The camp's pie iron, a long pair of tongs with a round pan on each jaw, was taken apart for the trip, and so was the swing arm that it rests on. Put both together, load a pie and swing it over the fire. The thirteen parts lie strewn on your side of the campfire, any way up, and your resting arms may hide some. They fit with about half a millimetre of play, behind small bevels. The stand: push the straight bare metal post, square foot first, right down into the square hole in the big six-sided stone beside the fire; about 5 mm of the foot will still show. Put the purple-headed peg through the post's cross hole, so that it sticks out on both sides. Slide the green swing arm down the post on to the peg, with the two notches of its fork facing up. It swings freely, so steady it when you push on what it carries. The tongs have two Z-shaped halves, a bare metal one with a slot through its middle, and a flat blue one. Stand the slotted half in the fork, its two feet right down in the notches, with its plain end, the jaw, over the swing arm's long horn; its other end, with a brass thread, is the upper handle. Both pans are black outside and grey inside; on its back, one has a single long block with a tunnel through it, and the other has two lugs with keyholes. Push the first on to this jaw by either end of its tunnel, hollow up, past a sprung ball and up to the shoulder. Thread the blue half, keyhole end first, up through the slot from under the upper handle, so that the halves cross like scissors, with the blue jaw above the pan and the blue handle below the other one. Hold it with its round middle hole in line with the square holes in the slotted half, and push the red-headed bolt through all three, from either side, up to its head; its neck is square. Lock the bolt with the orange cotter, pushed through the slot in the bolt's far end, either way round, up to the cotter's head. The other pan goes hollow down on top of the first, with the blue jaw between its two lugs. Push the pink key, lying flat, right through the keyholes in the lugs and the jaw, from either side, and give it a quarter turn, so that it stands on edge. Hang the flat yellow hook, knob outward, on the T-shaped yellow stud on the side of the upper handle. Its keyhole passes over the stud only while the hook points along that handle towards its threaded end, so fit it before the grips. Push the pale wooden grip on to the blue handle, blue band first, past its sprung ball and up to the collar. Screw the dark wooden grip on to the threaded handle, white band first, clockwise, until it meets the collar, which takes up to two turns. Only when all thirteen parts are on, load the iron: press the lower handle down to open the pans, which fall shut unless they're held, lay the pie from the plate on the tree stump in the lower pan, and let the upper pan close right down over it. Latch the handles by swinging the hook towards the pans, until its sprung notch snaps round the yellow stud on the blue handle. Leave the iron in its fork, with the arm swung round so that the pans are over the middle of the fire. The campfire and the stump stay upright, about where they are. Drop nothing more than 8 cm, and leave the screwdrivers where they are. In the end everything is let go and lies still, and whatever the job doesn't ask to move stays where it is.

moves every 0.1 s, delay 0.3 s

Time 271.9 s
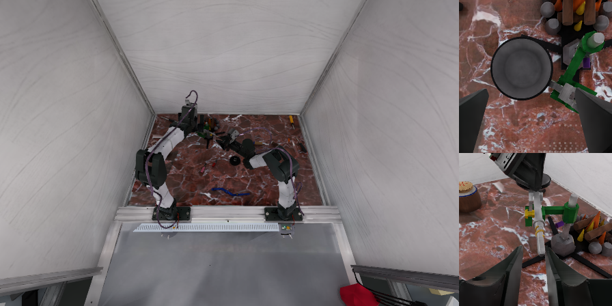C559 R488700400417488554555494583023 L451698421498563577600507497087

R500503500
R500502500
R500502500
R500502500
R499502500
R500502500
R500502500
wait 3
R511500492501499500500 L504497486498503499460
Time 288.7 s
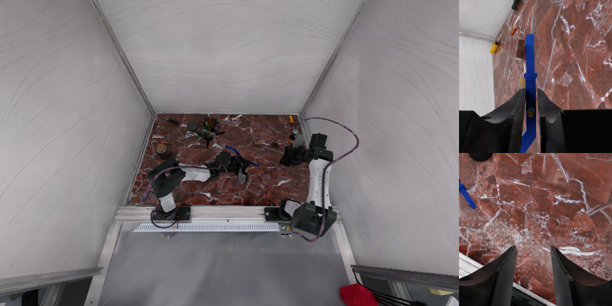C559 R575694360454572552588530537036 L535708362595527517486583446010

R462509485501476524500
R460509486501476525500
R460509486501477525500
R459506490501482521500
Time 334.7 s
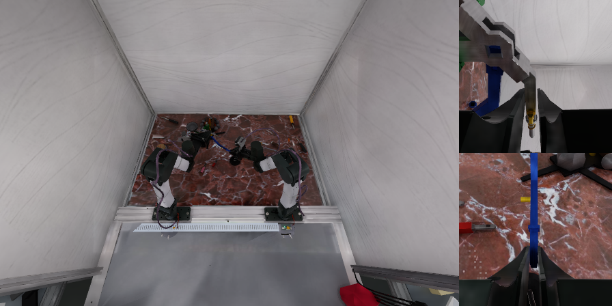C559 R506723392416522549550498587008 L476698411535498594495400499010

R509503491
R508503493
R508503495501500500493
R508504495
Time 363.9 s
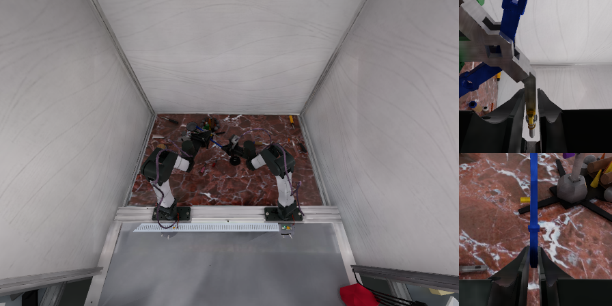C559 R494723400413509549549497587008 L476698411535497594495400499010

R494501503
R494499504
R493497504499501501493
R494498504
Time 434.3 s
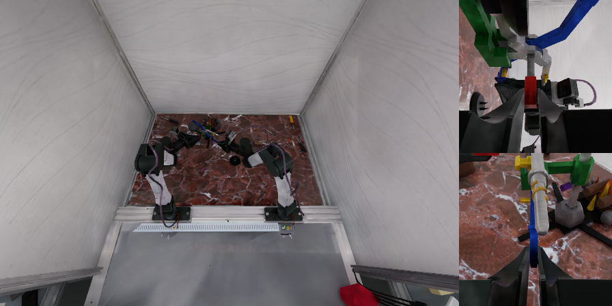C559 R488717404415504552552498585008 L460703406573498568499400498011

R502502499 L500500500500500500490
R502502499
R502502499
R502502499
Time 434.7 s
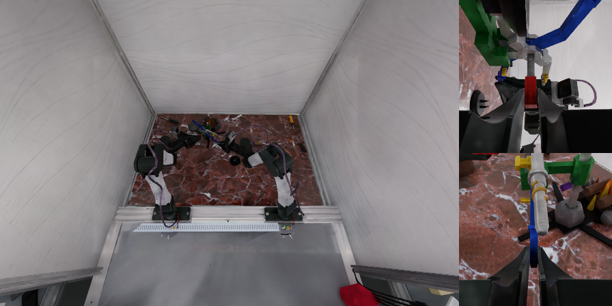C559 R488717404415504552552497585008 L460703406573500568500400500011

R498499499500500500493 L499503499499496499490
R495497499 L498506497498494499490
R493496499 L498507497498493499490
R496498500500498500493 L499504498499495499490
R500500500499496500493 L501501498500498499490
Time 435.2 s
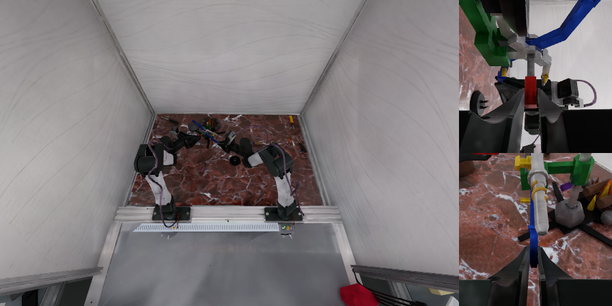C559 R488717404415504552552497585008 L460703405572499569499400499011

R502499501499495501493 L503499498
R503499502499495501493 L503499498
R503499501499495501493 L503500498
R502499501499495501493 L502500498
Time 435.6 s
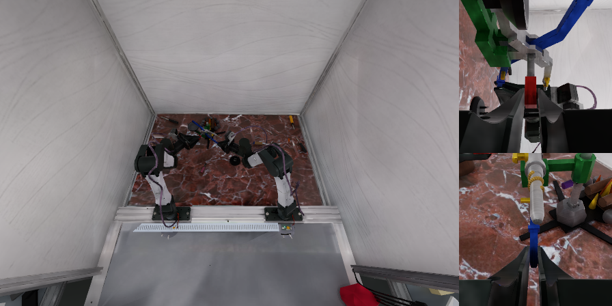C559 R487717403415505552552498585008 L459704405569498573498400498011

R501499500499496501493 L501500498
R500499500499496501493
R500499500499496501493
R499499500499496501493
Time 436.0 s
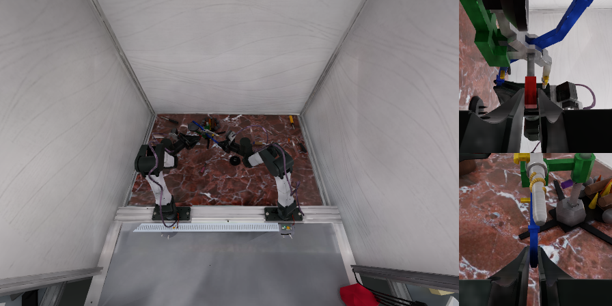C559 R488717404414505551551498586008 L460704405569498572498400499011

R500499501499497501493
R501498503499497500493
R501498503
R501499502
R500499502
R500498502
R500498503
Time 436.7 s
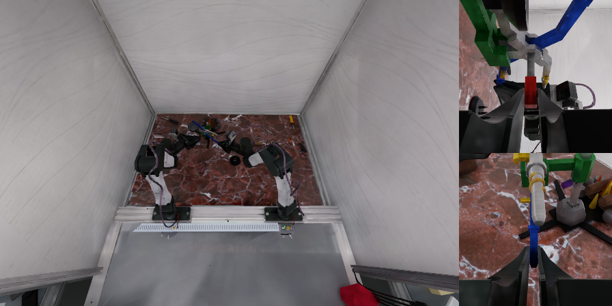C559 R488717404414505550550498587008 L460704405569498573498400498011

R500497503
R499497503
R498496503
R497493503
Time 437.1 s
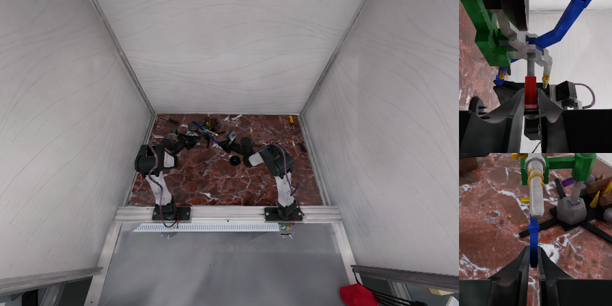C559 R489718404413505549549499587008 L460704405568498573498400499011

R497492503503500502493
R498492504503501502493 L502500499
R499492504503501502493 L502500499
R499492504503501502493 L502500499
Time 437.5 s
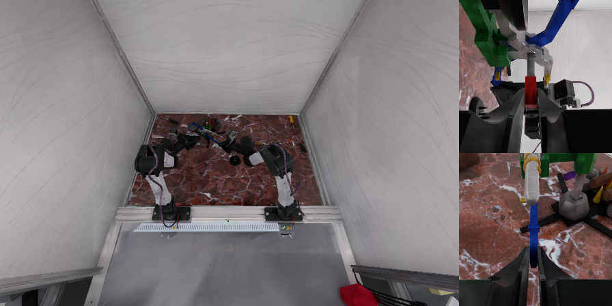C559 R489719404413508548548500588008 L460704405568498573498400498011

R499492504503501502493 L502500499
R499492504503501502493
R499492503503501502493
R500493503503501502493
R500495502502501502493
R501497502
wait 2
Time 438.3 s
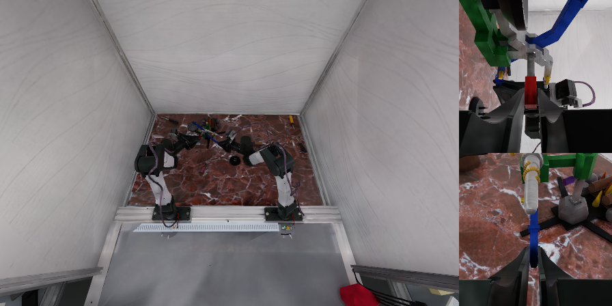C559 R489717404412506548548499588008 L460704405568498573498400499011

R501502500
R501503500
R501503500
R501503500
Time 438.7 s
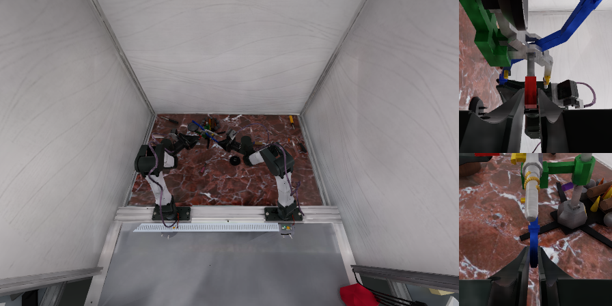C559 R488716404412504548548499588008 L460704405568498573498400499011

R499503500
R498503501
R498503501
R500503502
R500503502
R500502502
R500502502
R500502502
R501502502
R501502502
R501502501
R501502501
R501502501
R501502501
R501502501
R501502501
R501501501
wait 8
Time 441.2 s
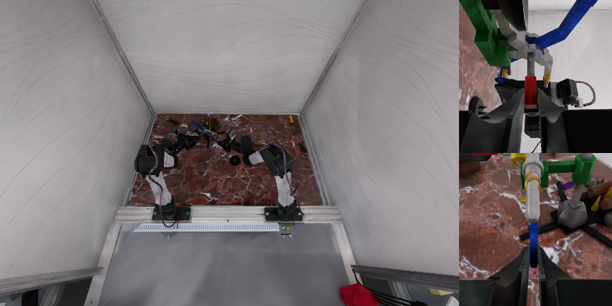C559 R488717404412505548548499588008 L460704405569498573498400499011

hold
hold
L500498502501499500490
L501496505502500499490
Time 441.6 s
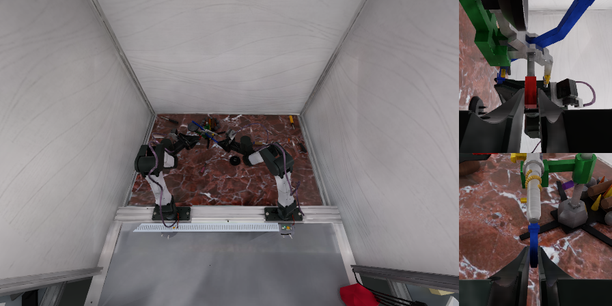C559 R488717404412505548548499588008 L460704405569498573498400499011

L501494507
L501492509503499499490
L501492510504499499490
L501491511505498499490
L502491513504498498490
R499500498 L504491514504498497490
R499501497 L504492514504498497490
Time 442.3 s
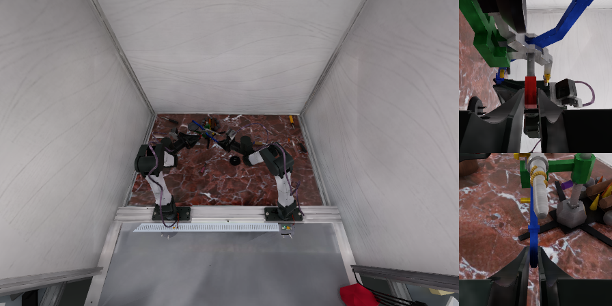C559 R488717405413505549549500587008 L460703406569498572498400499011

R499501497 L500500500500500500490
R499501497 L500500500
R499501497501497499493
R499501497
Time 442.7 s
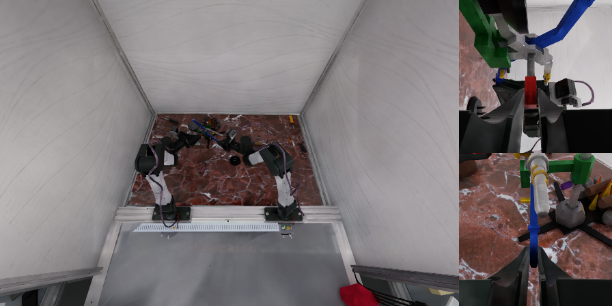C559 R488717405413505550550500587008 L460703407571498571498400499011

R503495500500498501493 L498500499500500500490
R506489503498498502493 L496501497
R505488503498498502493 L496501496
R504486503 L497501496
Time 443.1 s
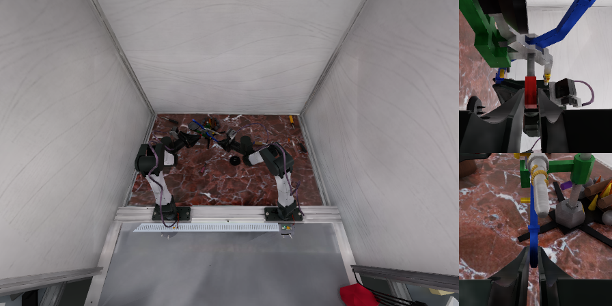C559 R488717405413505550550500587008 L460703407571498571498400499011

R503485503 L498500498
R503484503 L500500500
R502483503
R502482503500501503493
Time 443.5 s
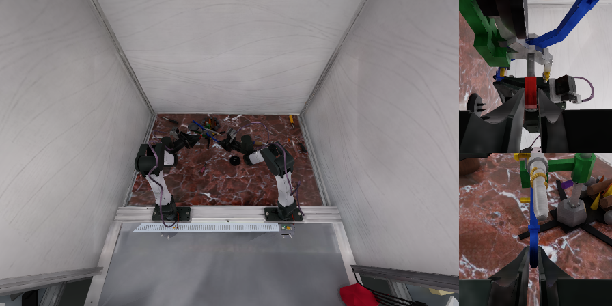C559 R489717405412505547547500588008 L460703406572499570498400500011

R502480503500501503493
R502480503500501503493 L499500500501497500490
R502478503500501503493
R502478503501501503493
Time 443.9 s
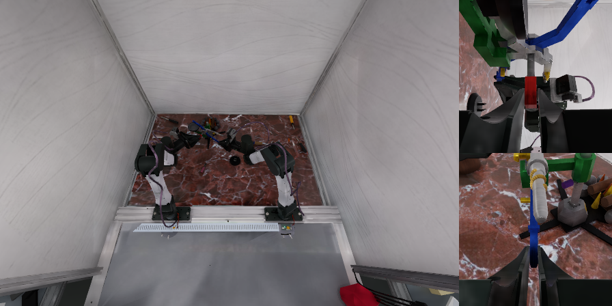C559 R489717405412506547547501588008 L460703406572499569498400500011

R502478504501501504493
R502478504502502504493
R503486502501502503493
R504492501500502503493
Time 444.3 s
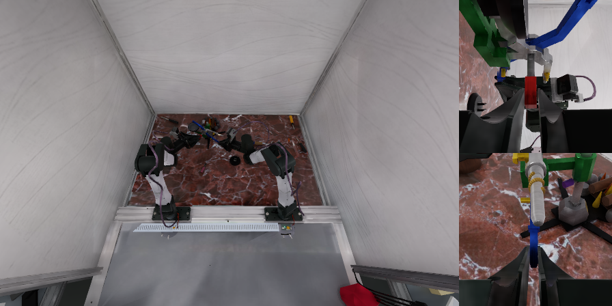C559 R489716405412507546547502588008 L460703406572499570498400500011

R505497500500502503493
R505500499
R506503498499502502493
R503501499500501502493
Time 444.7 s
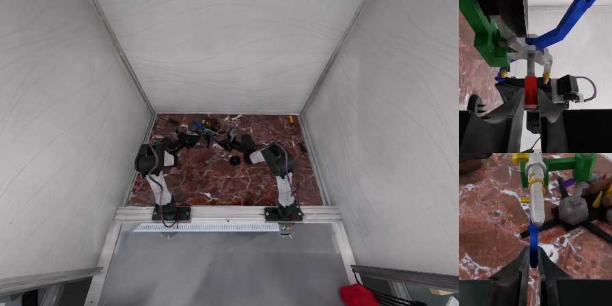C559 R489716405412507546547502588008 L460703406571498571498400500011

R501499499
R498497500
R496495500500500503493
R496494501
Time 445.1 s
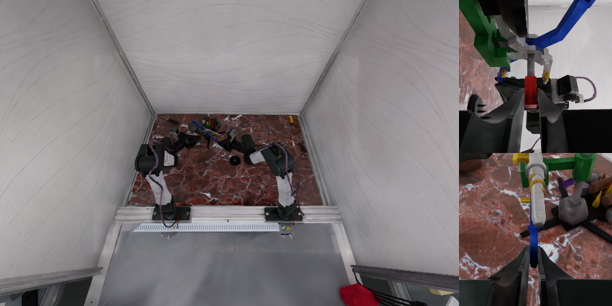C559 R489716405412507547547502588008 L461703406571498571498400499011

R498494502
R498494503
R498494503
R498494503
R498494503
R498494503
R498494502
R499494502
R499495502
R500495502
R500495502
R500495502
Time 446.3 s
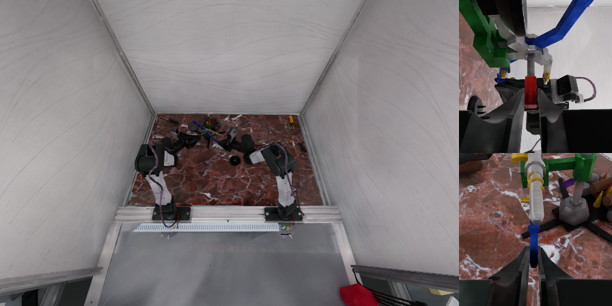C559 R489716405412507547547503588008 L460703406570498571498400499011

R500495502
R500495502
R500495502
R500495502
R500495502
R500495502
R500495502
R500496502
R500496502
R500496502
R500496501
R500497501
R500497501
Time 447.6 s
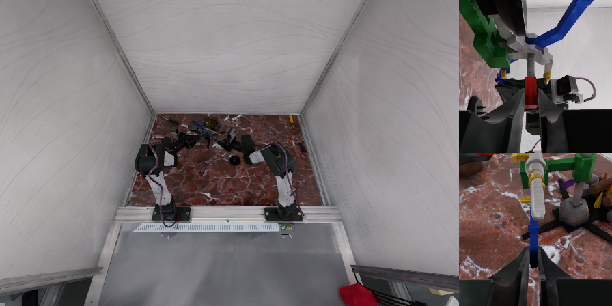C559 R489716405412506547547504588008 L460703406570498571498400499011

R500498501
hold
hold
hold
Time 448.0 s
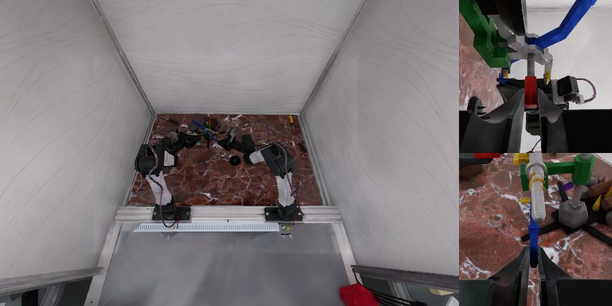C559 R489715405412505547547503588008 L460703406570498571498400499011

hold
R501502500
R501503500
R501503499
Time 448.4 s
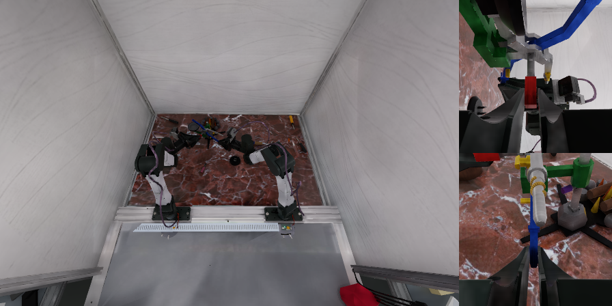C559 R489715405412504547547502588008 L460703406570498571498400499011

R501505497498497498493
R501508496497493498493
R500506496498493499493
R498504495500493500493
R500511493498494499493
R501518492497495497493
R502524491495495496493 L499499501
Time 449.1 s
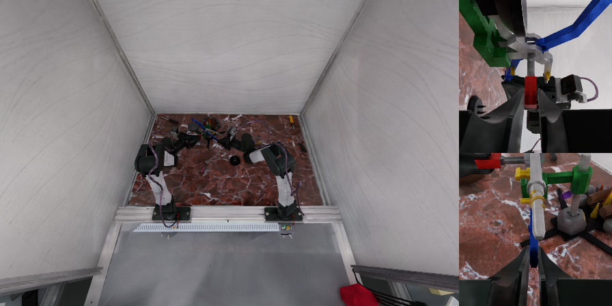C559 R488713406411502546546501589008 L461703406570498571498400499011

R502527491494495496493 L499499502
R502527491494495496493 L499499501
R502526490493495496493
R502526490493495495493
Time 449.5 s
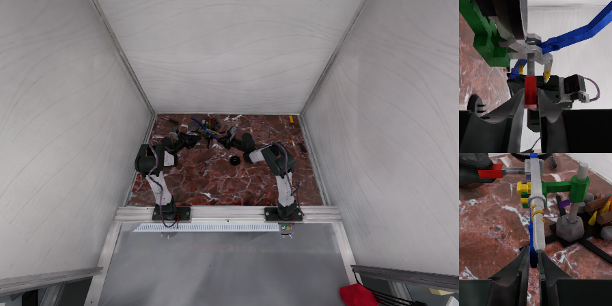C559 R488711406411500545545500589008 L461703406571498571498400500011

R502526490493495495493
R502526490493495495493
R502526490493495495493
R502525491493496496493
R502523491494496496493
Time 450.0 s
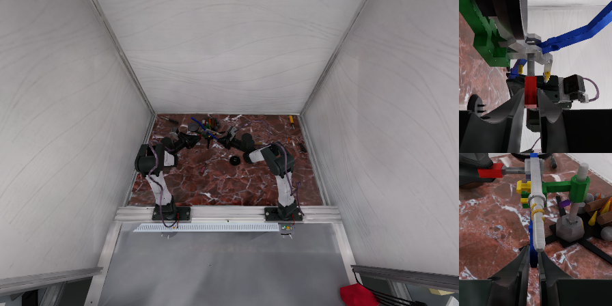C559 R488711406411500545545499589008 L461703406571498571498400500011

R501521492494497496493
R500520492494498496493
R500518493495499496493
R501517494495500497493
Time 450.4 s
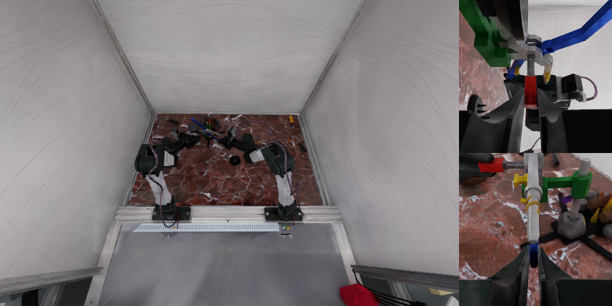C559 R488712406410500543543500590008 L461704406571499571498400500011

R501516495495500497493
R501514496495500497493
R500512497496500498493
R500512497496500498493
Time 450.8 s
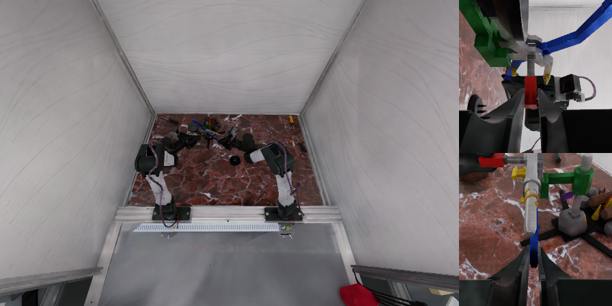C559 R489714406410501543543500590008 L461704406571499571498400500011

R500511497496500498493
R500511497496500498493
R500510497496500498493
R500510497496500498493
R500510497496500498493
R500509497497500498493
R500509497497500498493
R501509497497500498493
R500508497497500499493
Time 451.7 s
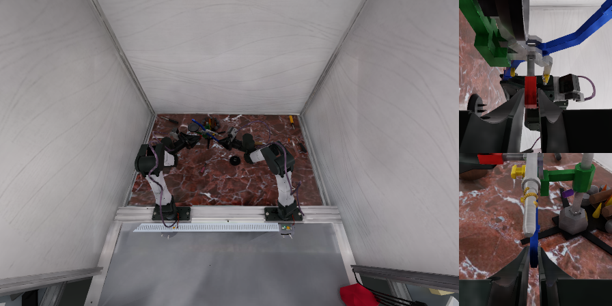C559 R489714406410502543543500590008 L461704406571499571498400500011

R502498501499501500493
R503488505502503501493
R502491503
R501494502501501500493
R501497501
R500499500500500500493
R500500500
R500499499
R500499499
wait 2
R501500500 L500499499
R501500501 L499499498
L499499498
L499499498
L499499498
L499499498
R501503501500501499493 L499499498
R501506501499501498493 L499499498
R501508500
R501509500499500497493
R501509500500500497493
R499496503505500499493
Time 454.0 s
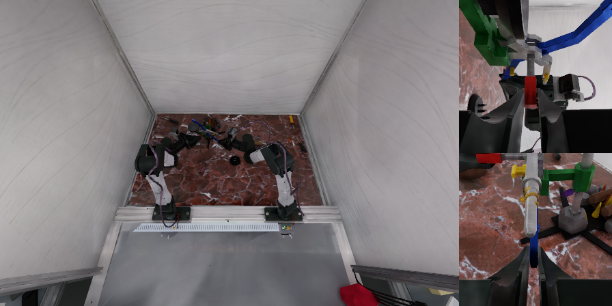C559 R489715406410502543543500590008 L461704405571498571498400500011

R496471508512499504493 L501502499
R495466509513500505493 L501502499
R495464509513500506493 L501502499
R494464509513500506493 L501502500
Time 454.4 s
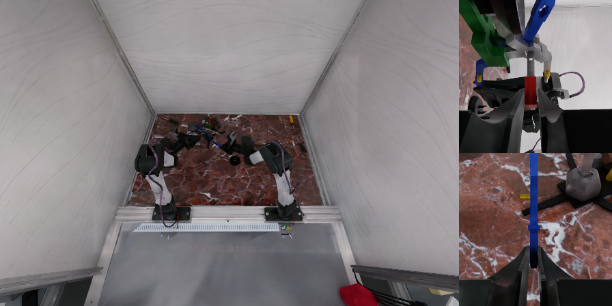C559 R491727403411515543544506590008 L460703405570497571498400498011

R494464509513500506493 L501502500
R494464509513500506493
R494464509512500506493 L501502500
R494465508512499506493 L501502500
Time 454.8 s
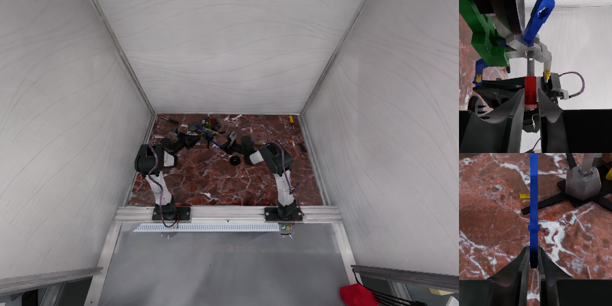C559 R491727403411516543544506590008 L460703405570497571498400498011

R494465508511499507493
R494466508511499507493
R494466508511499507493
R495468507510499506493
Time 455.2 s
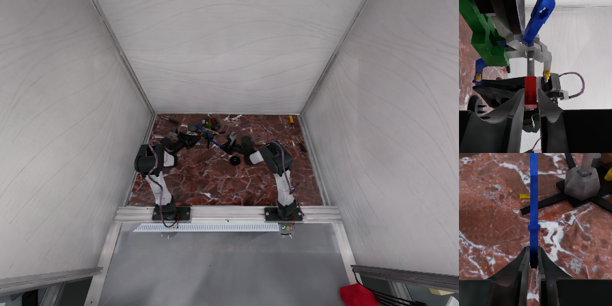C559 R491727404411516543544504590008 L460703405570498571498400499011

R496473505508500505493
R498480503506500504493
R499487501504500502493
R500496500
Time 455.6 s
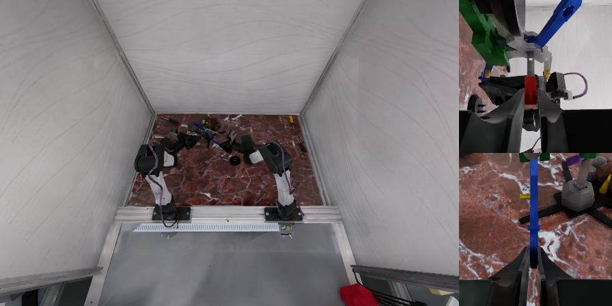C559 R490723405411511543544501590008 L460703405570498571498400499011

R501497501
R500497501
R501498501
R500497501
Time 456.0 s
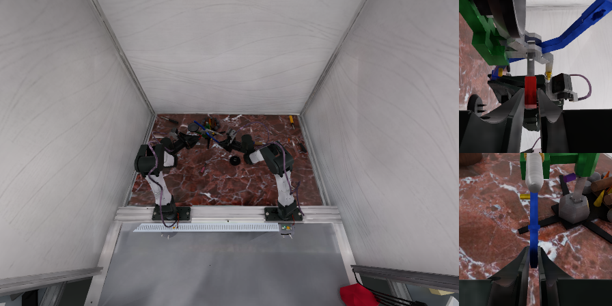C559 R489719405410507543544499590008 L460703405570498571498400499011

R500497501
R500498501
R500498501
R500498500
R500498500
R500498500
R498499500 L499505501498499499490
R496500500500502500493 L498509502497499499490
R494499500501503501493 L497509502
R491498500502504501493 L496508503498499498490
R490499501502505501493 L495507502
R490501501501505501493 L494507502499500498490
R490503500500505500493 L494506502
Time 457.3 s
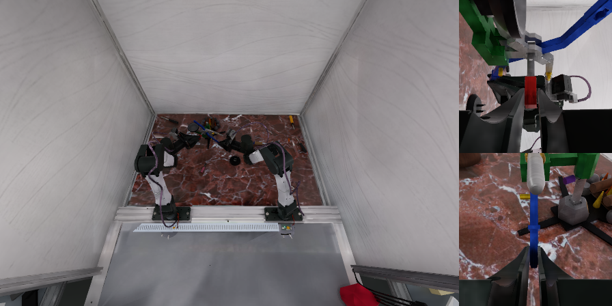C559 R489719406411507545545498589008 L460703405570498571497400500011

R491506500499504500493 L494505501500500499490
R492508500499504499493 L495505501
R494510500498503499493 L495504501501500499490
R496510500498502499493 L496505501
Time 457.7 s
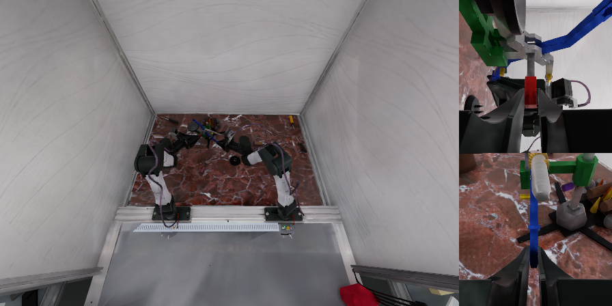C559 R486718406413505549549496587008 L459703406570497572496400500011

R497511500 L496505501
R498511500497501499493 L497505501
R497511499 L497505501
R497511499 L497505501
